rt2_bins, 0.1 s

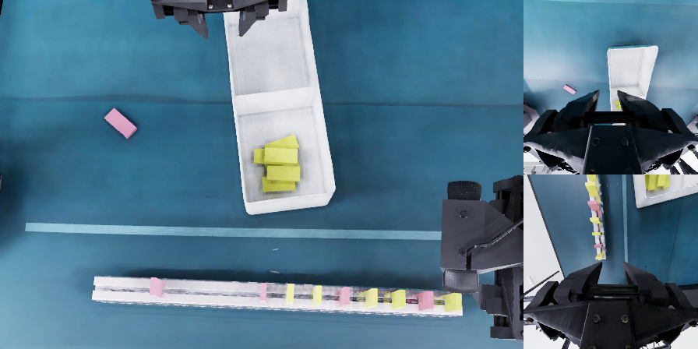R -84 -217 160, 4 26 -97, 99 -11 1, 43. L 213 65 133, 0 0 -100, 7 -100 0, 38. Camera -167 6 798, 27 1 -96, 1 -100 -1

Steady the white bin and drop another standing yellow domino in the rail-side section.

0 124 128 128 128 127 131 87 129 127 128 129 128 129 106
